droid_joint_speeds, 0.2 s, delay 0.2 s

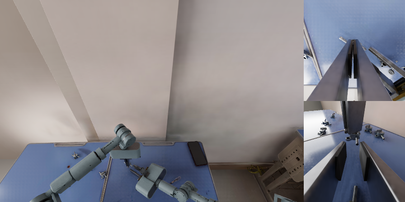R joints 128 -84 -162 -59 62 1 -27, 435 110 36, 54 76 -38, 81 -58 0, 23. L joints -114 -97 137 -83 -9 100 -50, 460 146 63, 0 1 -100, 2 -100 -1, 2. Base. Camera 72 1 872, 75 1 -66, 0 -100 -1

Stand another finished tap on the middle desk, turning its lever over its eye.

[0.00, 0.00, 0.00, 0.00, 0.00, 0.00, 0.00, 0.76, -0.48, -0.29, -0.08, 0.92, -0.13, -0.37, 0.24, 1.00, 0.000, 0.000, 0.00]
